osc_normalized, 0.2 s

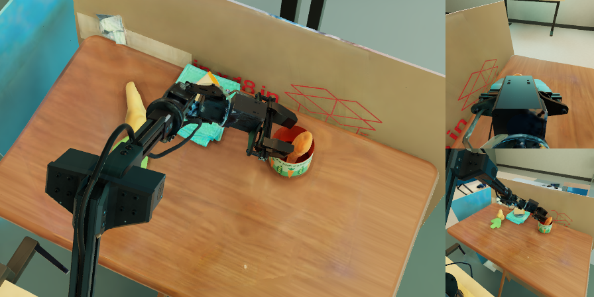R 424 -81 79, 26 -90 -35, -96 -28 2, 37. Camera 20 -173 847, 40 19 -90, 43 -90 0

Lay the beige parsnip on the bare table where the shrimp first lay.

[-0.020, 0.148, 0.096, 0.048, 0.158, 0.210, -0.48]
